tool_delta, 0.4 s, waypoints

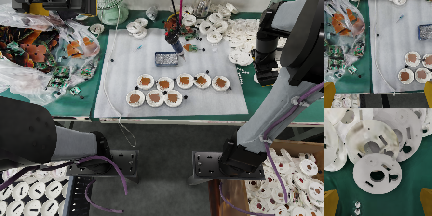R 377 513 409, 41 91 1, -2 2 -100, 83. L -212 246 369, 3 88 48, 100 -1 -4, 93. Camera 768, 0 89 45, 100 0 0

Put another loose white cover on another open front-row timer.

R501497517500500500501 L500500500
